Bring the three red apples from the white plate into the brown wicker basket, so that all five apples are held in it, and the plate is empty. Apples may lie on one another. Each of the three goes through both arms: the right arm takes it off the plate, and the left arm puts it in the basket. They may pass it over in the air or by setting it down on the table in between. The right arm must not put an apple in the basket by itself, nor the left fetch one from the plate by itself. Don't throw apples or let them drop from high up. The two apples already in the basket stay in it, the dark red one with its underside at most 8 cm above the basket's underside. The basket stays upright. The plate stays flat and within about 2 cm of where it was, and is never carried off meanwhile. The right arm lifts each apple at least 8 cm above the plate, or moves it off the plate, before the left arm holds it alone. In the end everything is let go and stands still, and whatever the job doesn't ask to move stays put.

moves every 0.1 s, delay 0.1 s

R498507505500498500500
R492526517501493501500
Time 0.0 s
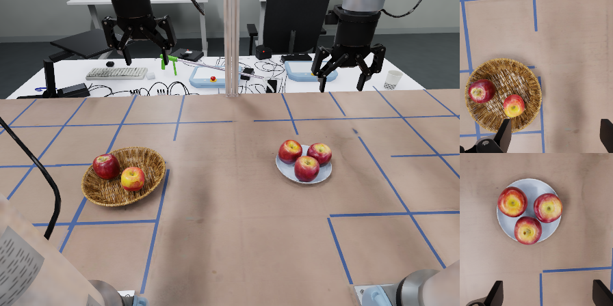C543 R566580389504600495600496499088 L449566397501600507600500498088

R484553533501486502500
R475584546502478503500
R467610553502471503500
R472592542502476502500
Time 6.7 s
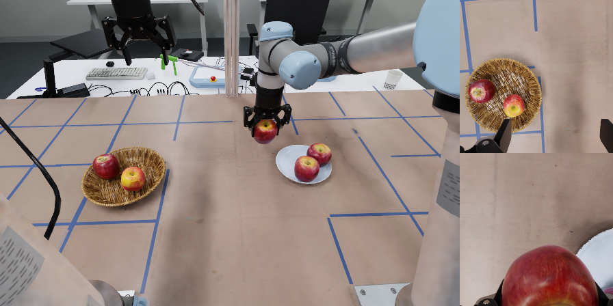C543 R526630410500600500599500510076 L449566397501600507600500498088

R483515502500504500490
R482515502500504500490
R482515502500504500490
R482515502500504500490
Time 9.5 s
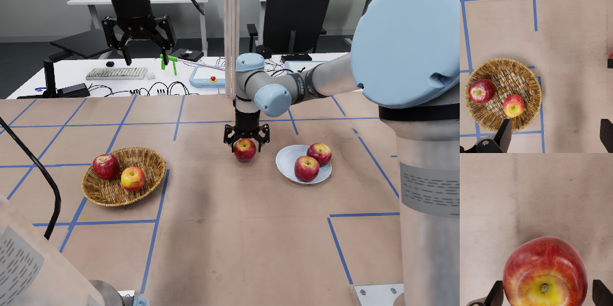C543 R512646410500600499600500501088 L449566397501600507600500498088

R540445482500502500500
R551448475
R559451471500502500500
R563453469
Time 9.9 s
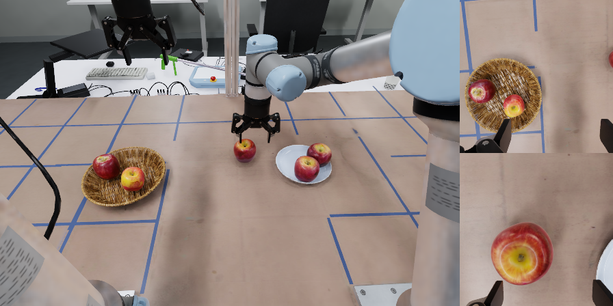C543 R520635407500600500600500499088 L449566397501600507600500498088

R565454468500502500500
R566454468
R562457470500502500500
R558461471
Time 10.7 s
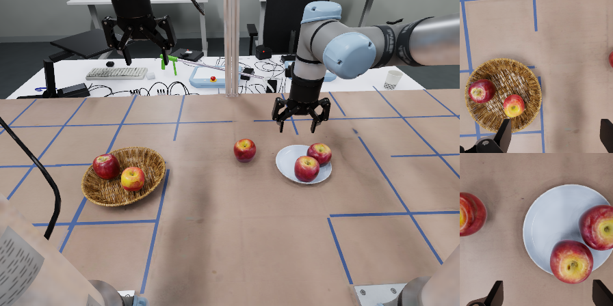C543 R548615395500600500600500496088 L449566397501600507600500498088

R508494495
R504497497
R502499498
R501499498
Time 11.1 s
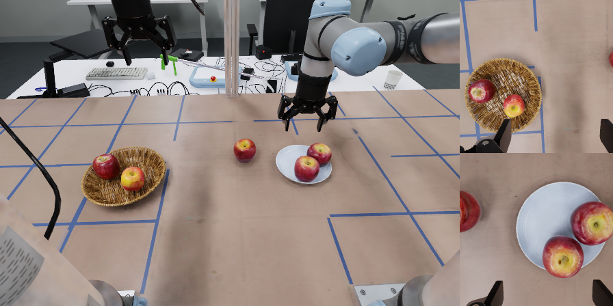C543 R551613394500600500600500496088 L449566397501600507600500498088

hold
hold
hold
hold
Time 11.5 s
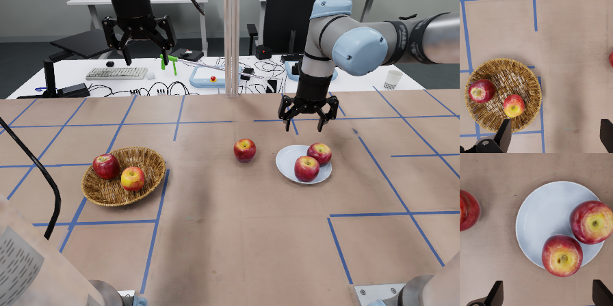C543 R551613393500600500600500496088 L449566397501600507600500498088

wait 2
L507508506
L526528521499502500500
L557560539498503500500
L592597552496505500500
L582586544497504500500
L606612541496505500500
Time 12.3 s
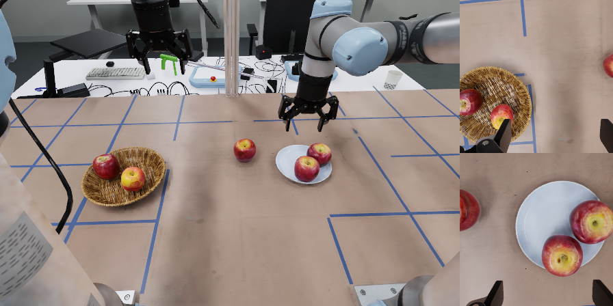C543 R551613393500600500600500496088 L460578405501600506600499496088

L581586527497504500500
L601610520497505501500
L578584512498504501500
L593603504497505501500
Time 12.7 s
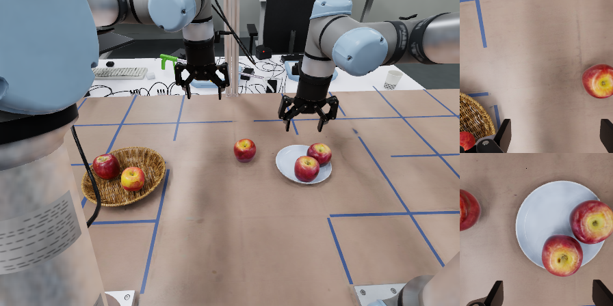C543 R551613393500600499600500496088 L482601414501600503600499492088

L570578500498504501500
L575585493498504501500
L563573491498503501500
L547555492
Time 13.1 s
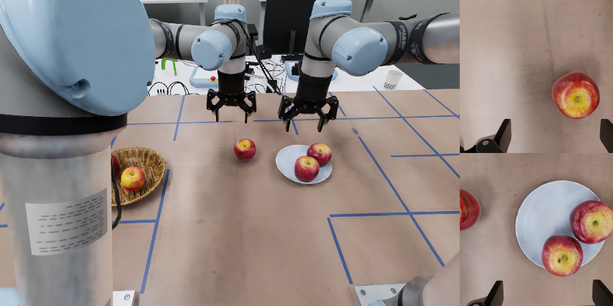C543 R551613393500600499600500496088 L503625414500600500599500488088

L531536494
L517520497
L508510498
L503504500
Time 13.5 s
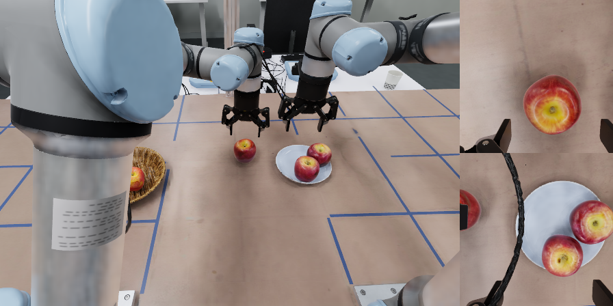C543 R551613393500600500600500496088 L511634413500600499599500487088

L500499500
L498497501
L497496501
L497496501
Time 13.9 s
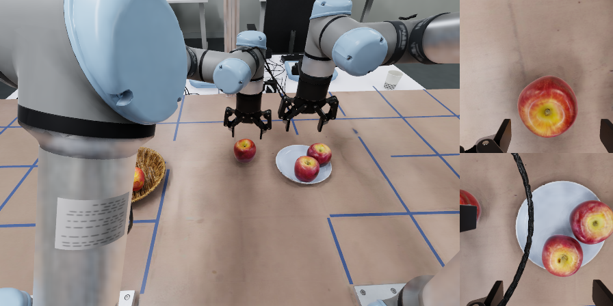C543 R551613393500600500600500496088 L512635413500600499599500487088

L497496501
L497496501
L498498500
hold
hold
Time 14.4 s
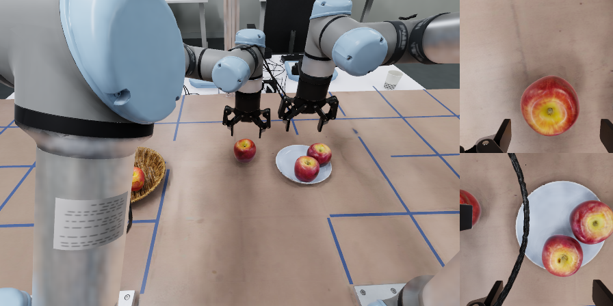C543 R551613393500600500600500496088 L511634413500600499599500487088

hold
L501502499
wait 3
R502506499 L501503499
R504511498 L500506499
R506516497 L500508499
R508521496 L499510499
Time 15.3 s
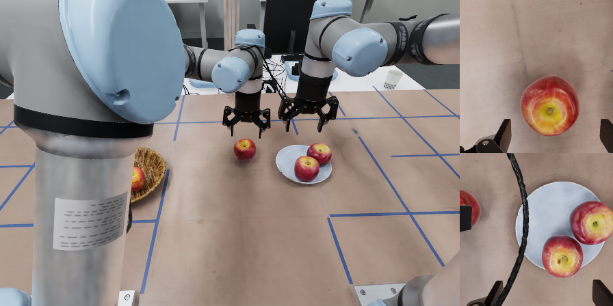C543 R551614393500600500600500496088 L511634413500600500599500487088

R508523495 L499510499
R508524495 L499511498
R508524495 L499511498
R509524495 L499511499
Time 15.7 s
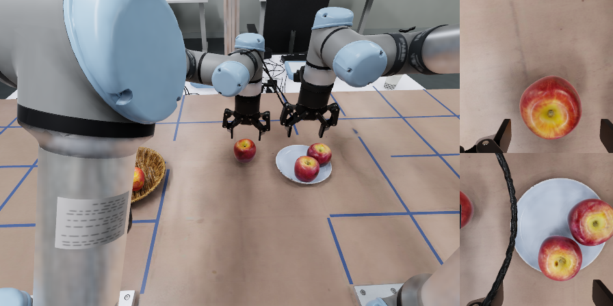C543 R553619392500600500600500496088 L511637412500600500599500487088

R509524495 L499511499
R509524495 L499511499
R509524495 L499511499
R508524495 L499511499
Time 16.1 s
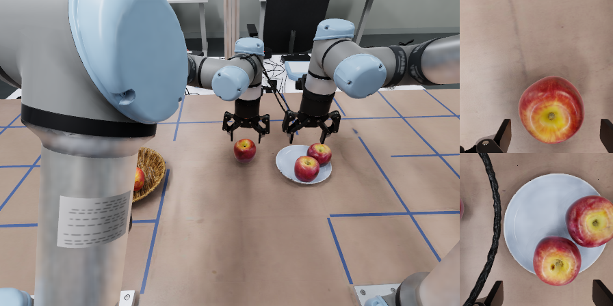C543 R555624391500600500600500496088 L511639412500600500599500487088

R508524494 L499511499
R508524494 L499511500
R508524494 L499511500
R508525495 L499511500
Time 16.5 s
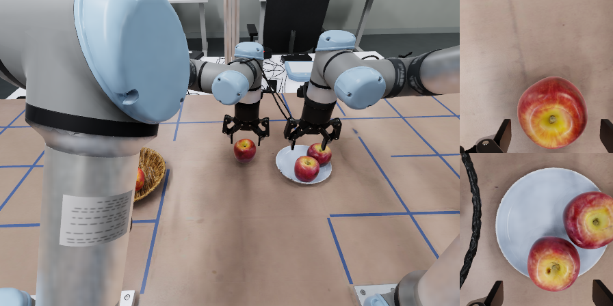C543 R557630390500600500600500496088 L511642412500600500599500487088

R508525495 L499511500
R507525496 L499511500
R506525496 L499511500
R506525496 L499511500
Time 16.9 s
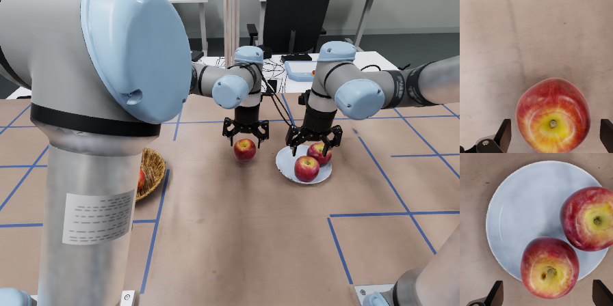C543 R559636390500600500600500496088 L511645412500600500599500487088

R505525496 L499511500
R504525497 L499511500
R502526497 L500511501
R501526498 L500511501
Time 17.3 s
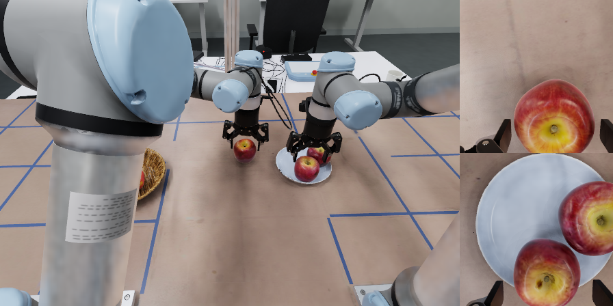C543 R560641389500600500600500496088 L511647412500600500599500487088

R501526498 L500511501
R501526498 L499511500
R501523499 L499512500
R500521499 L499512500
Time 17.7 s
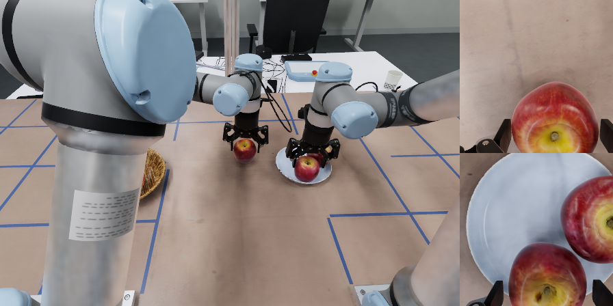C543 R560646389500600500600500496088 L511650412500600500599500487088

R500517499 L499511500
R500514498 L499510500
R500509498500501500492 L499507501500500500492
R500506498500501500492 L499504501500500500492
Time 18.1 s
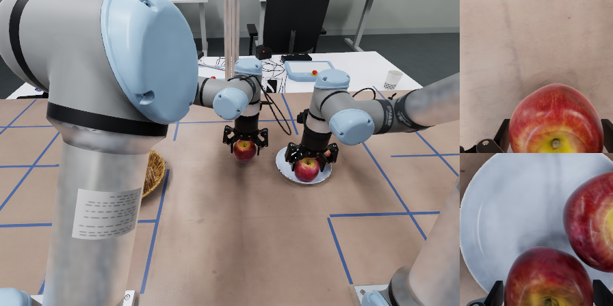C543 R560651389500600500600500496088 L511652412500600500599500487088

R500502498500501500460 L499501501500500500460
R500500499500500500460 L499499501500500500460
R500497499500500500460 L499496500500500500460
R500494499500500500460 L499493500500500500460
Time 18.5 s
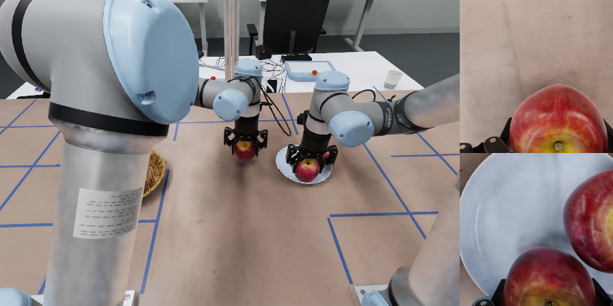C543 R560651389500600500600500495078 L511653412500600500599500487080

R497484498499500500460 L496483500500502500460
R495475498500500500460 L494473500500504500460
R480465498500500500460 L480463499500507500460
R467459497500500500460 L467457498500508500490
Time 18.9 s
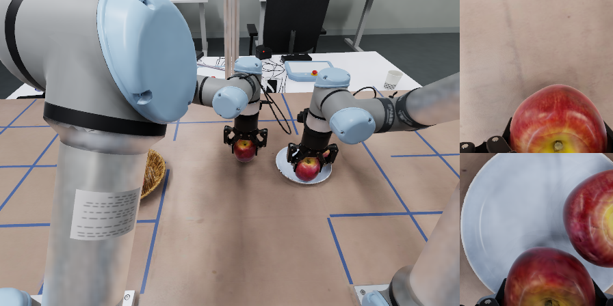C543 R559647388500600500600500495075 L510649411500600499599500485078

R454457496 L454455497500509500490
R445457494 L445457495500509500490
R444460494 L443460494500509500490
R446463494 L444463494500509500490
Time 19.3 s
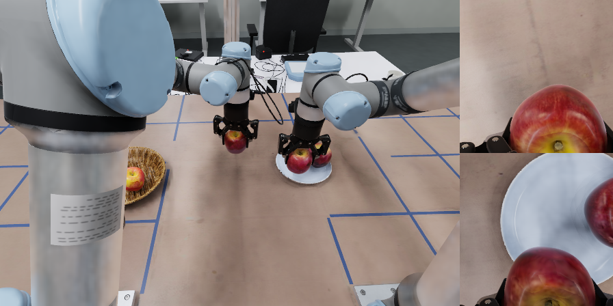C543 R550638388500600500600500495075 L501640411500600499598500478078

R455470495 L454470495500508500490
R464476496 L463476496500507500490
R476484497 L475484497500505500490
R486490498 L484490498
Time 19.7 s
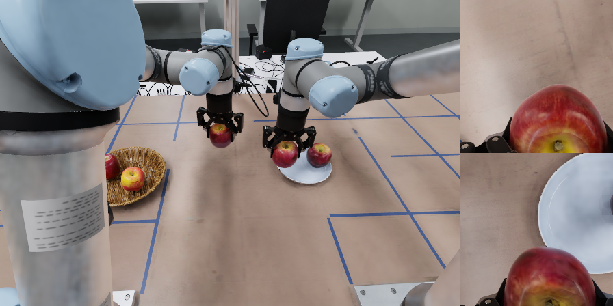C543 R538630386500600500600500495075 L488632409500600499596500471078

R492495499 L491494499
R496497499 L495496500
R499498500 L497497500
L498498500
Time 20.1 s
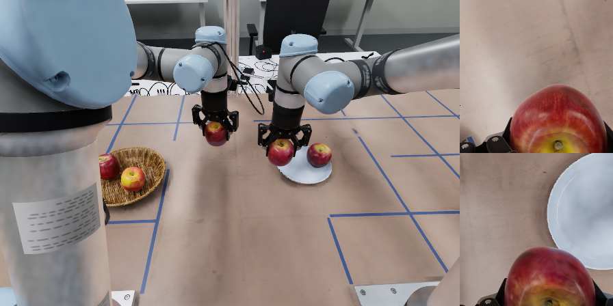C543 R536629386500600500600500495075 L486631409500600499595500470078

hold
hold
hold
hold
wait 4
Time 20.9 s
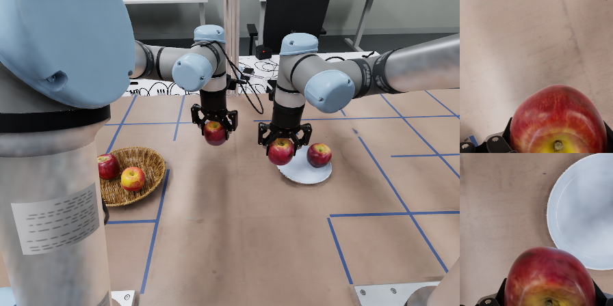C543 R536629386500600500600500495074 L486630409500600500595500470078

hold
L490501502
L463501505
L423502508
L382503506
L396502504
L375503496
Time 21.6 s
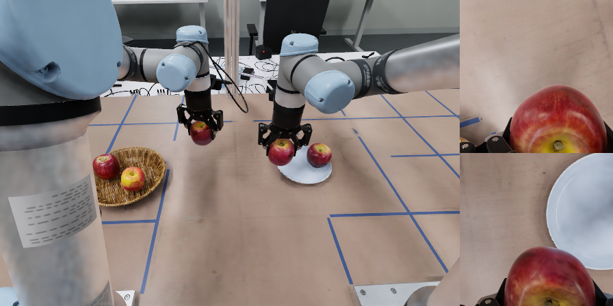C543 R536629386500600500600500495074 L467631410500600499595500470078

L364505485
L391504485
L387505477
L398505473
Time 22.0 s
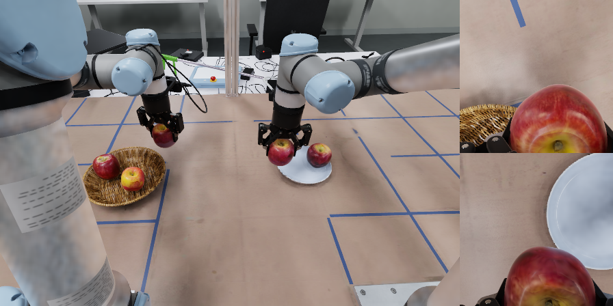C543 R536629386500600500600500495074 L438632407500600499595500470078

L415504474
L439503480
L463501487
L480500493
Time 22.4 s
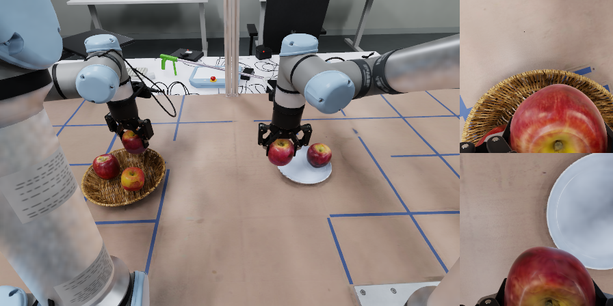C543 R536629386500600500600500495074 L419633401500600499595500470078

L491500497
L496500499
L498500499
hold
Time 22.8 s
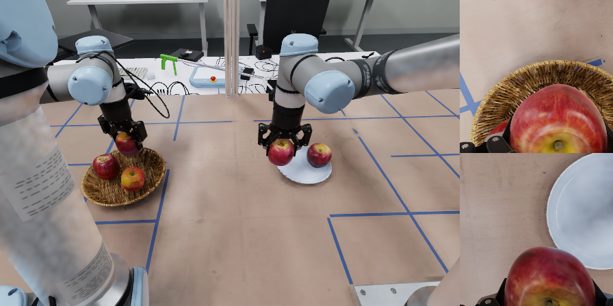C543 R536629386500600500600500495074 L417633401500600499595500470078

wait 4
R496505500 L500503501
R493510499 L500506500
R489514499 L500509500
R487517499 L500512500
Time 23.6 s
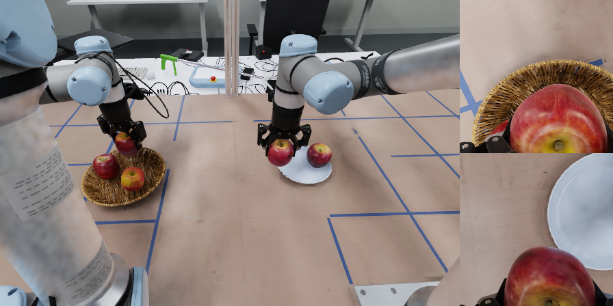C543 R535630386500600500600500495074 L417634401500600500595500470078

R486519498 L500513500
R486520497 L500514500
R486520497 L500514500
R486520497 L500515500
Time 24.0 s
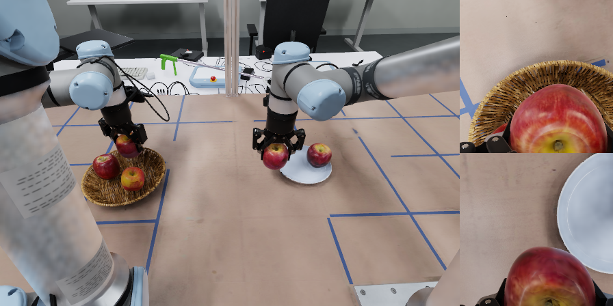C543 R531634386500600500600500495074 L417637401500600500595500470078

R487520497 L500515500
R488521497 L500515500
R489522498 L500514499
R490522498 L500514499
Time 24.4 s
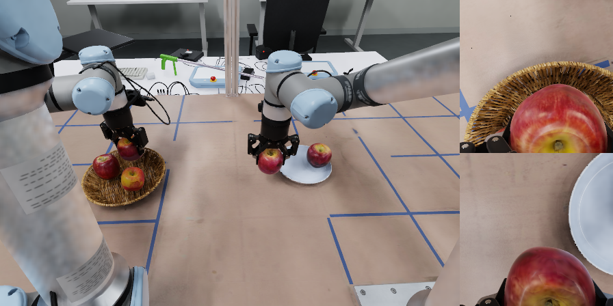C543 R528639385500600500600500495074 L417640401500600500595500470078

R491523498 L500514499
R492524498 L500514500
R495524498 L500515500
R497525498 L500515500
